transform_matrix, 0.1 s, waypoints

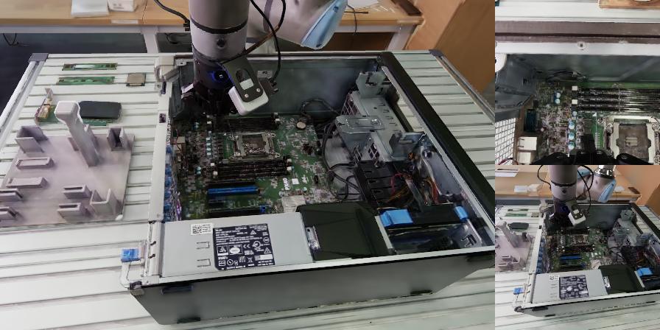R 312 -100 91, -13 0 -99, -1 100 0, 0. Camera 741 -125 493, -62 13 -78, 12 99 7
matrix: -0.992 -0.005 -0.126 0.312 -0.005 1.000 -0.002 -0.100 0.126 -0.001 -0.992 0.091; gripper: 0.000

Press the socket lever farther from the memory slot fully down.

matrix: -0.988 -0.006 -0.156 0.302 -0.006 1.000 0.000 -0.109 0.156 0.001 -0.988 0.094
